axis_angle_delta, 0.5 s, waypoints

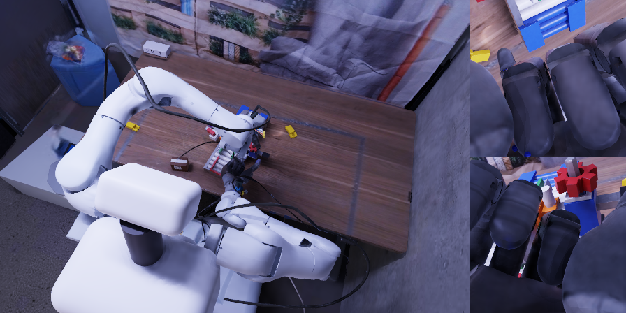R 461 -79 127, 94 -27 22, -35 -80 49, 64, tips -59 -126 242, -54 -204 242, -19 -136 143, 4 -133 146, 21 -137 140. L 508 -84 203, 1 17 -98, 96 28 6, 60, tips -88 131 218, -89 205 217, -35 142 113, -14 142 110, 7 145 107. Camera -170 -242 1221, 48 18 -86, 34 -94 0

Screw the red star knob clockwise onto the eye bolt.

right position: 0.0 0.0 0.0; rotation: 0.37 0.87 -0.32 0.1; gripper: 6.6; thumb: 0.0 0.0 0.0; index: 0.0 0.0 0.0; middle: 0.0 0.0 0.0
left position: 0.2 1.8 -3.5; rotation: 0.79 -0.49 0.37 3.5; gripper: 5.9; index: 0.0 0.1 0.0; middle: 0.0 0.0 0.0
